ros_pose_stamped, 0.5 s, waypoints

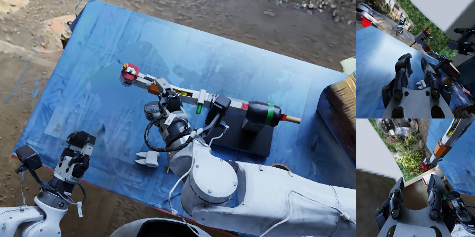R 465 71 285, 80 51 -31, -43 12 -89, 64. L 363 240 162, 96 -26 12, -28 -76 59, 23. Camera 232 -15 857, 30 5 -95, 17 -98 0
right_pose: {position: {x: 0.4651, y: 0.0710, z: 0.2853}, orientation: {x: -0.634, y: 0.505, z: -0.189, w: 0.554}}
right_gripper: {position: 0.0638}
left_pose: {position: {x: 0.3627, y: 0.2400, z: 0.1623}, orientation: {x: 0.653, y: 0.123, z: 0.672, w: 0.327}}
left_gripper: {position: 0.0235}

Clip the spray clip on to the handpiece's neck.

right_pose: {position: {x: 0.4333, y: 0.0486, z: 0.2604}, orientation: {x: -0.719, y: 0.185, z: -0.244, w: 0.625}}
right_gripper: {position: 0.0642}
left_pose: {position: {x: 0.3364, y: 0.2398, z: 0.1580}, orientation: {x: 0.641, y: 0.176, z: 0.660, w: 0.350}}
left_gripper: {position: 0.0238}
